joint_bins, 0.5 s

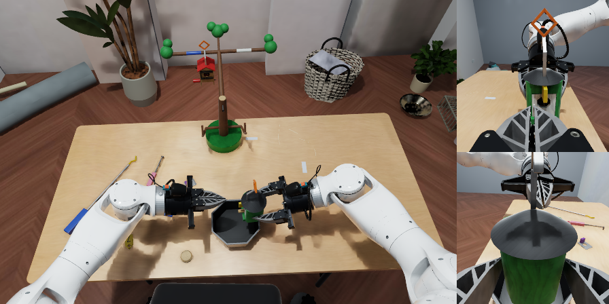R joints -46 -43 26 -72 44 -12 68, 406 -76 134, -8 94 -34, 100 9 -1, 56. L joints 68 -51 -53 -84 -35 -3 -59, 413 9 155, 10 -98 -17, -99 -10 0, 0. Camera 5 -15 974, 57 1 -82, 1 -100 -1

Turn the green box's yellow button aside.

129 128 127 128 128 128 128 49 125 123 131 131 129 129 128 0
